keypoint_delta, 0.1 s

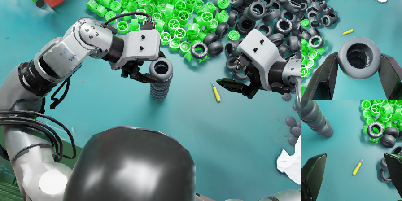R 176 520 181, -51 78 37, 65 7 76, 71. L 20 503 175, 78 62 -12, -15 -1 -99, 46. Camera 722, 0 98 21, 100 0 0

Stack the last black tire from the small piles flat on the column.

R500500500497500497503500503 L503510501502499510498499489
